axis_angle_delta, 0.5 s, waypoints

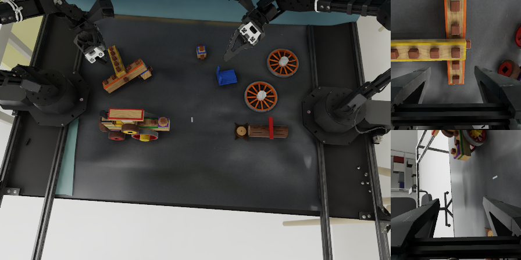R 87 -82 203, -63 66 -41, 52 -3 -85, 54. L 109 290 114, -18 -38 -91, -84 -43 34, 54. Camera -307 -14 811, 27 1 -96, 7 -100 1

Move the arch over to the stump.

right position: 0.0 0.0 0.0; gripper: 5.4
left position: -4.0 2.7 -5.0; rotation: 0.85 0.49 -0.16 0.6; gripper: 5.4
